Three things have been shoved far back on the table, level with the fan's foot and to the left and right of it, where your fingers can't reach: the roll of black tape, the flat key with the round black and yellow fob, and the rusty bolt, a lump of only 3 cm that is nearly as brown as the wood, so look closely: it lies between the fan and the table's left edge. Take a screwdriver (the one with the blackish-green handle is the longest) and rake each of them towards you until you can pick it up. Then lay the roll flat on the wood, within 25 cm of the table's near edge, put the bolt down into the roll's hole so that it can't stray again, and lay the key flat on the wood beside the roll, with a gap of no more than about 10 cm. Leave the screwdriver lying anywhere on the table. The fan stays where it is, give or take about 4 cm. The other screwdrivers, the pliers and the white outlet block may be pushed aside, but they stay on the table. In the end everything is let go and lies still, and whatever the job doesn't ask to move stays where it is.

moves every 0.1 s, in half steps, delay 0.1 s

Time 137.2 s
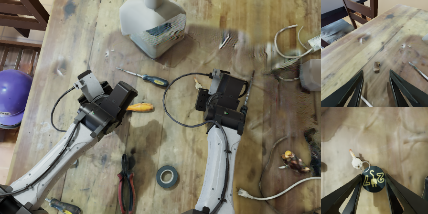C577 R549675295507588547598502481051 L453673305454562563581501558057

R507426466526508490500
R509436467528510490500
R510438458528512490500
R514430461532512488500
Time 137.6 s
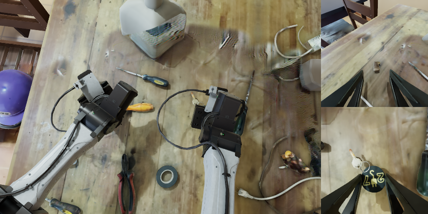C577 R545676281508590544598502478051 L453673305454562563581501558057

R515424465534512488500
R517428464534514488500
R514432463532514488500
R514438461530514489500
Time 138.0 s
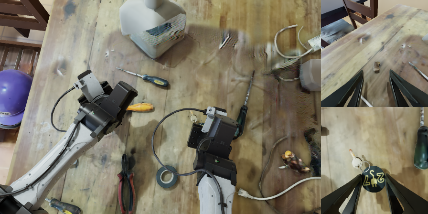C577 R543674265512589545596501472051 L453673305454562563581501558057

R514442461528512490500
R513444459528512490500
R512446457528512488500
R512448455528512488500
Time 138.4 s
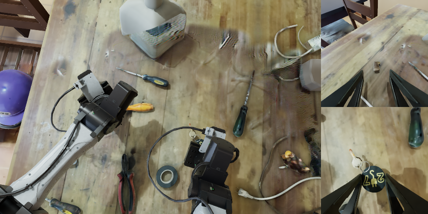C577 R541674253514588545595501468051 L453673305454562563581501558057

R510460458528512488500
R513470459526512490500
R515476476524510491500
R519484493524508491500
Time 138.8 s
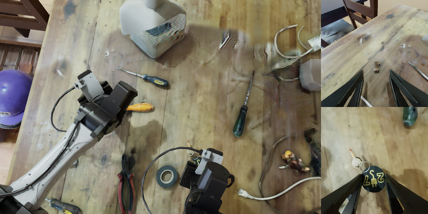C577 R538677239516588544593501464051 L453673305454562563581501558057

R520490510526506489500
R520492514526504489500
R519488518526504489500
R524482530528504488500
